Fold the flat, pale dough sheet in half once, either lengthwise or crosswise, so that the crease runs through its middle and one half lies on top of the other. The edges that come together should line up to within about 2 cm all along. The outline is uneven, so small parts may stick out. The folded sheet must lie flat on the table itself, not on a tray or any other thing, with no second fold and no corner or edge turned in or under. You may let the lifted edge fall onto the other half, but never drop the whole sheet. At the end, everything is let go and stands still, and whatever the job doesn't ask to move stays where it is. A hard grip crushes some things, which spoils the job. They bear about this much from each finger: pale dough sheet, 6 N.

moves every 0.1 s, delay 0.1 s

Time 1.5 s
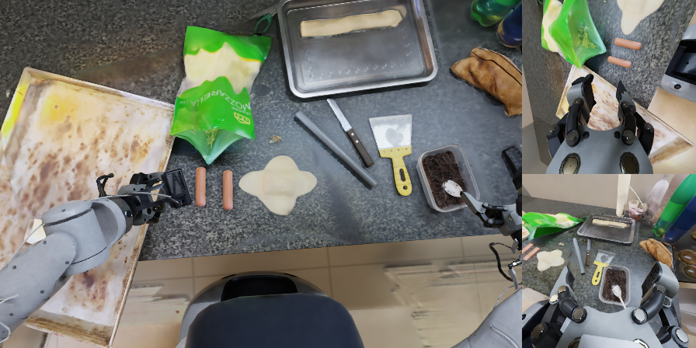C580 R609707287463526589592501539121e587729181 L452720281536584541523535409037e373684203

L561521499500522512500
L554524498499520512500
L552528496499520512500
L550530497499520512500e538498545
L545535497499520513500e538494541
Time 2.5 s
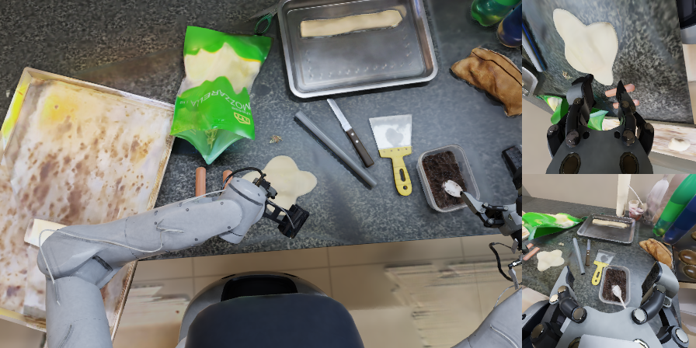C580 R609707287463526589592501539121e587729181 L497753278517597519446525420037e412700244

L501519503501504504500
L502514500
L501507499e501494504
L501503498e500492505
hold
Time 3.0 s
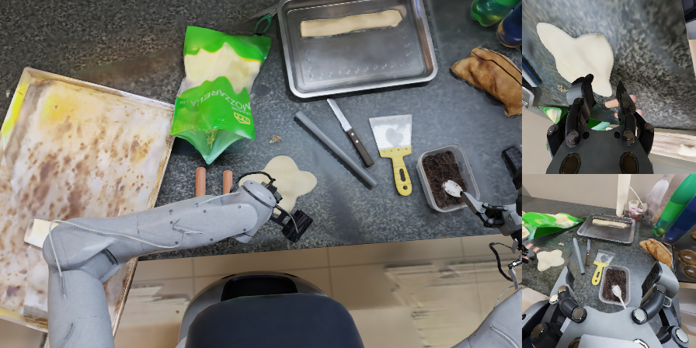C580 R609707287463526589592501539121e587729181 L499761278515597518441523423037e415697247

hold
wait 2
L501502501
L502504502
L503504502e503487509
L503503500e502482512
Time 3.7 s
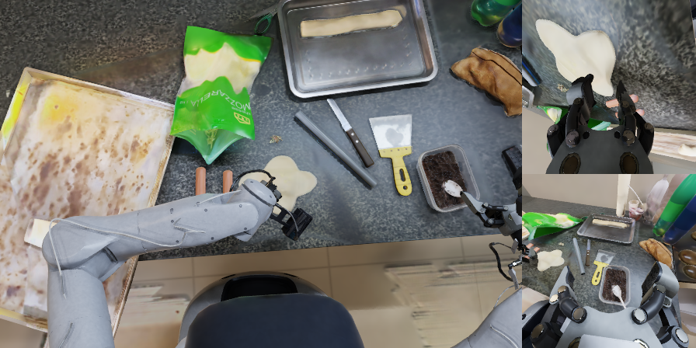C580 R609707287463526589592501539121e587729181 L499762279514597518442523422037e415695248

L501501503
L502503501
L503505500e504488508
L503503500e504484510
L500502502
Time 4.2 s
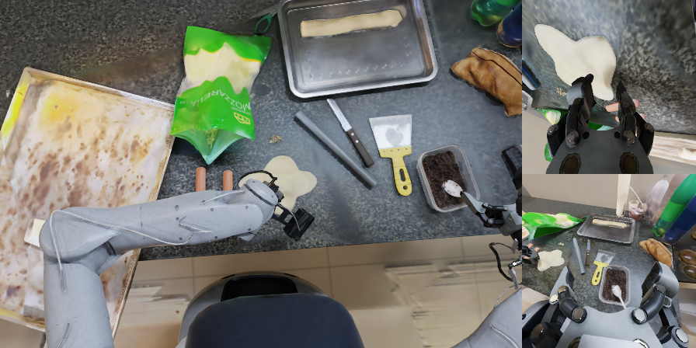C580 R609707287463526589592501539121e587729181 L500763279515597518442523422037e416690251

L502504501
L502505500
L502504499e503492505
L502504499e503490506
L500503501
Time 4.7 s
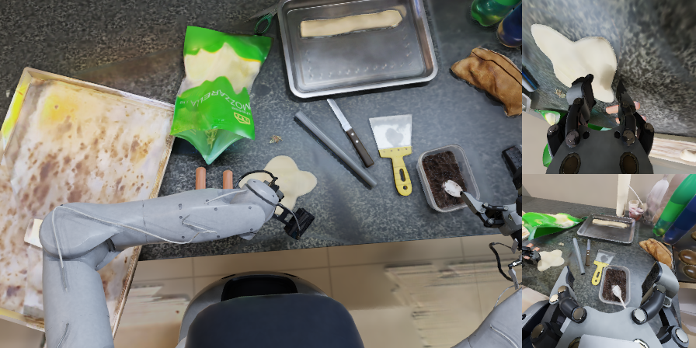C580 R609707287463526589592501539121e587729181 L501765280514597518441523422037e417687253

L501505500
L501504499
L501503498
L501503499e503494504
L501504499e504493504
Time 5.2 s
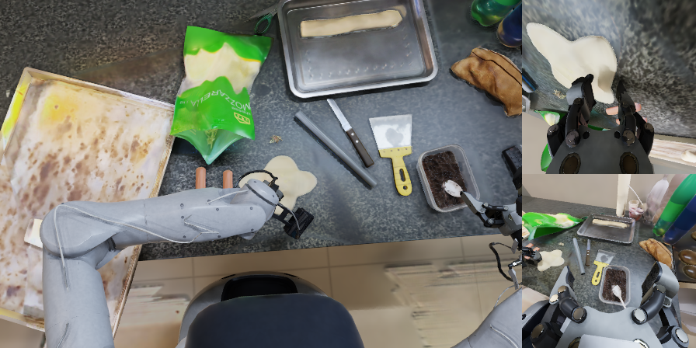C580 R609707287463526589592501539121e587729181 L500767280514597518441523422037e417686254

L501503500
L501504499
L501504499
L501504499
L502504499
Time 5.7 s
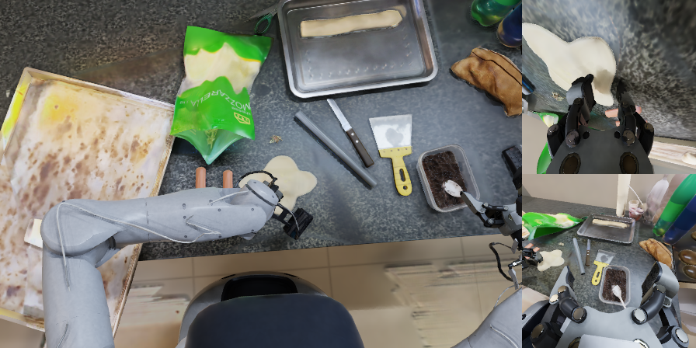C580 R609707287463526589592501539121e587729181 L500769280514597518441523422037e418685255

L502504499e504496503
L500500500
L500500500
hold
hold
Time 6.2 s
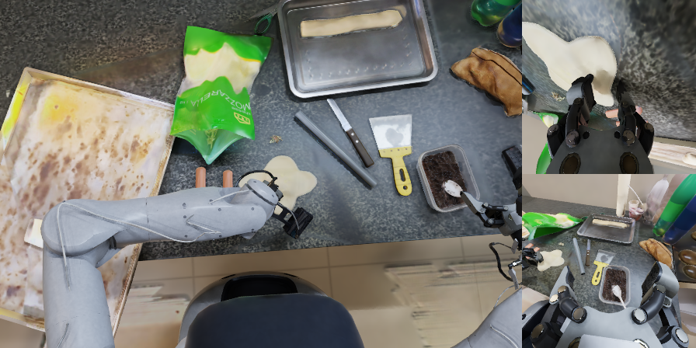C580 R609707287463526589592501539121e587729181 L500769280514597518441523422037e418685255

hold
L502500498496501503472
L504500497492502506472
L505498502492501507483
L504498504492500507500
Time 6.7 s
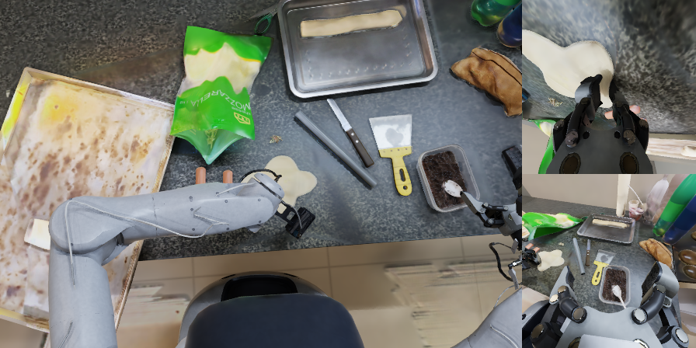C580 R609707287463526589592501539121e587729181 L501769279509599510439513422010e422684256

L502499504496500504500e516488507
L501499503e506490504
L500491502
L501482502
L503478504501500499500
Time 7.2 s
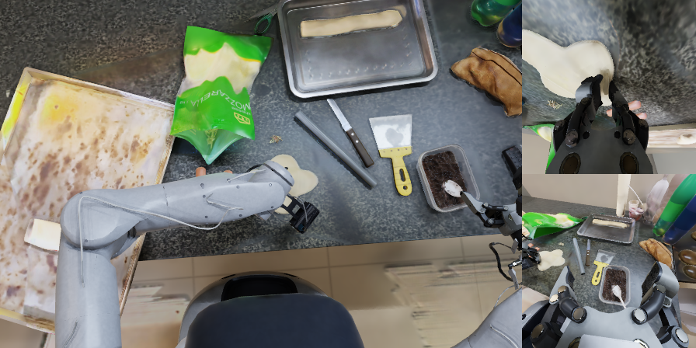C580 R609707287463526589592501539121e587729181 L501767280504600504438505421009e428679259

L504477505
L506479508501500499500e503479505
L507480511e506478505
L504489508
L501497502
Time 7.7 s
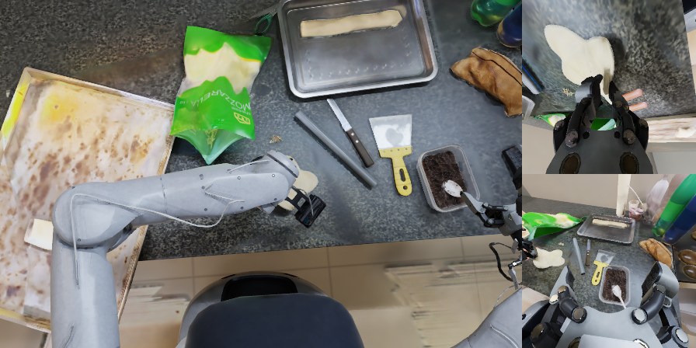C580 R609707287463526589592501539121e587729181 L504757284505600505439507421009e428671261

hold
hold
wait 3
L503497504501500499500
L506493508502501499500
L513489516
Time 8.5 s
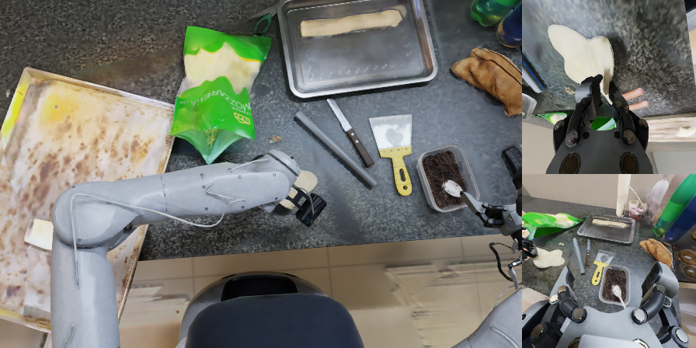C580 R609707287463526589592501539121e587729181 L504756284505600506439508422009e430670261

L518487522502500499500e520487504
L520493525e523489503
L518499526502500499500
L517507525
L517512523502499499500
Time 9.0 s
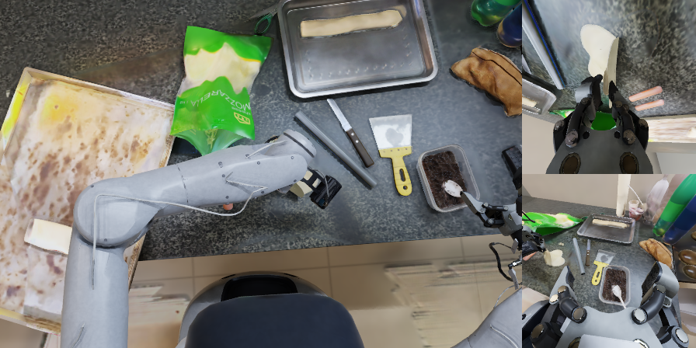C580 R609707287463526589592501539121e587729181 L513753295507599508438511422009e439668262

L515518519e526505497
L513522516501500499500e526505496
L507522513
L503521508
L502516503501500500500
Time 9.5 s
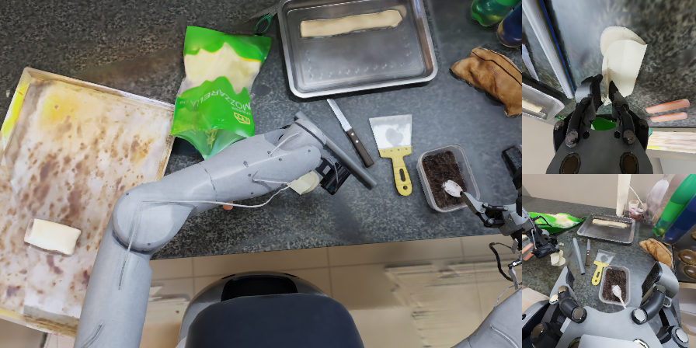C580 R609707287463526589592501539121e587729181 L520762304509599511439514422009e450672260

L501512502
L500507501e505495500
L500502500e503493501
L499499502
hold
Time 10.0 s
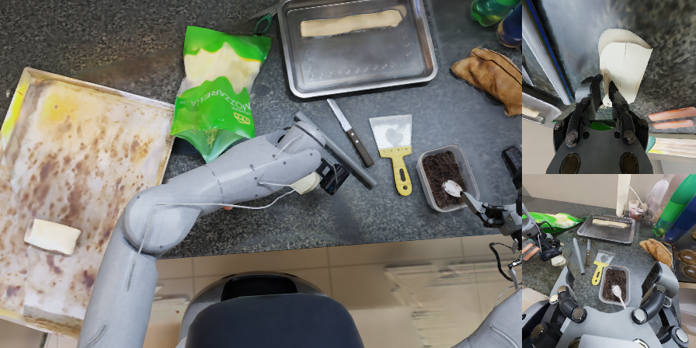C580 R609707287463526589592501539121e587729181 L520766304509599511439515422009e453673260

hold
hold
L500499501500500500512
L500499501500500500512
L500496501500500500508
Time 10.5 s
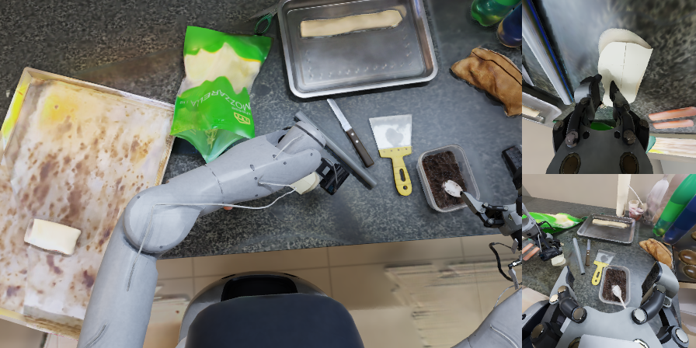C580 R609707287463526589592501539121e587729181 L520766304509599511439515422015e453672260

L500493501
L501483501e500481503
L500475501e498475504
L496463503
L494458499
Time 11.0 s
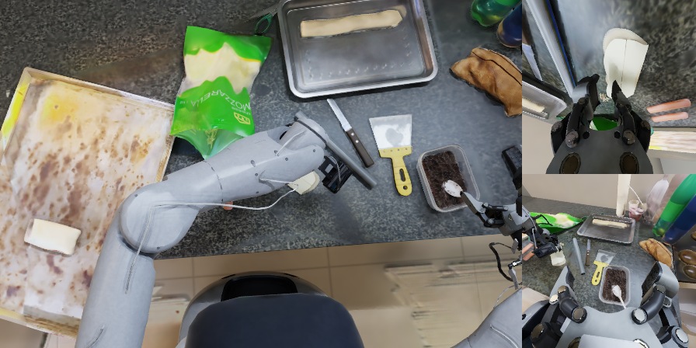C580 R609707287463526589592501539121e587729181 L521759304509599511438514422020e452666261

L492458497
L490462494
L490473495
L491482497
L495492498e496485499
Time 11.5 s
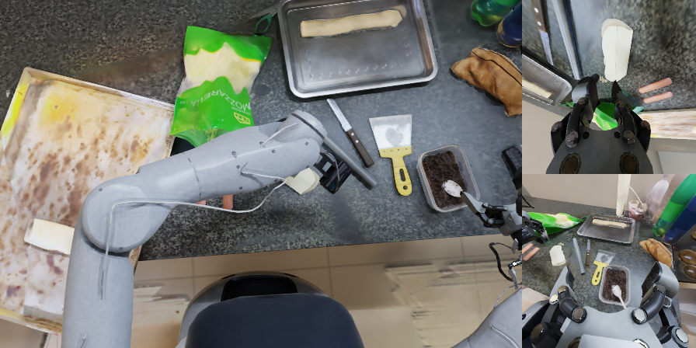C580 R609707287463526589592501539121e587729181 L516742302509599511438515423020e445654262

L499497500e501489499
L498499501
hold
hold
hold
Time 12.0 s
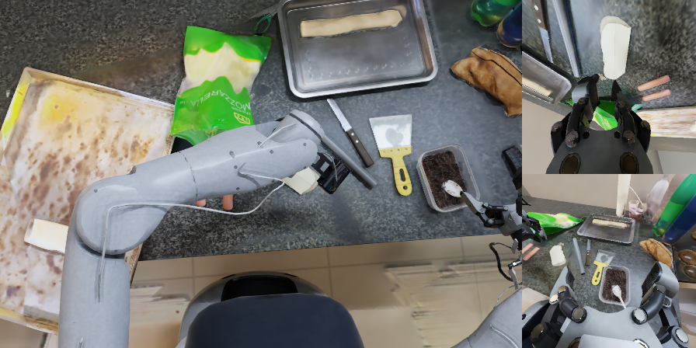C580 R609707287463526589592501539121e587729181 L515740302509599512438515423020e444650262

hold
hold
hold
hold
hold
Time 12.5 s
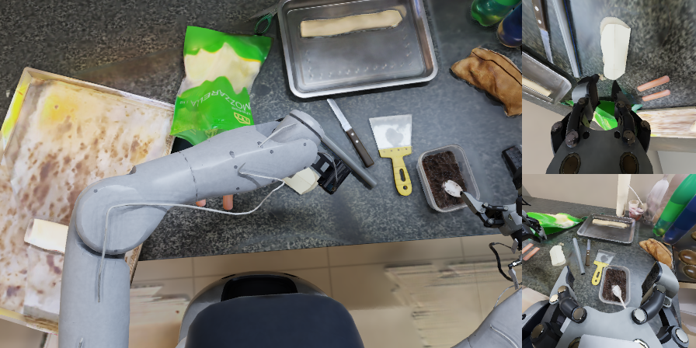C580 R609707287463526589592501539121e587729181 L516740301509599511438515423020e444650262

hold
hold
hold
hold
hold
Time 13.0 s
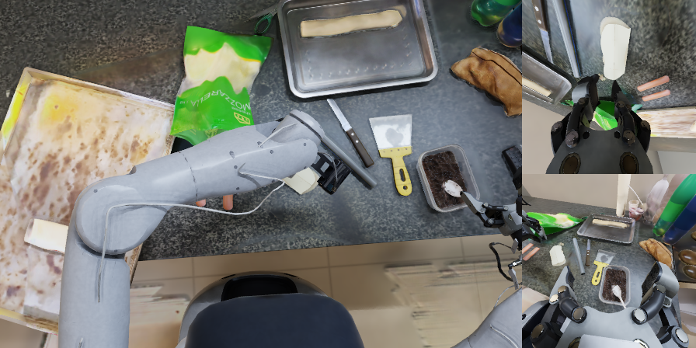C580 R609707287463526589592501539121e587729181 L516740301509599511438515423020e444650262

done
